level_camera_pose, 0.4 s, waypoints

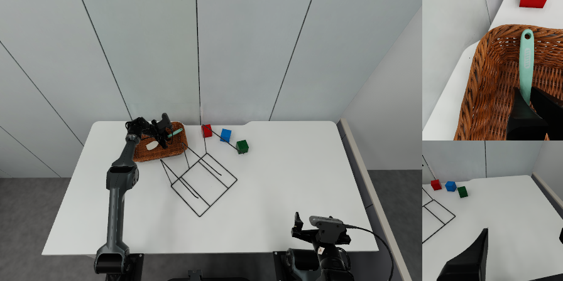R 343 783 218, 12 51 85, 99 -1 -13, 100. L -204 1022 693, 42 85 31, 44 11 -89, 18. Camera 1067, 1 83 55, 100 -2 0
R586696305512551585599499487100 L449756423542585531544511411018

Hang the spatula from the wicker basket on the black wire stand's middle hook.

L449755424543585532544511411005
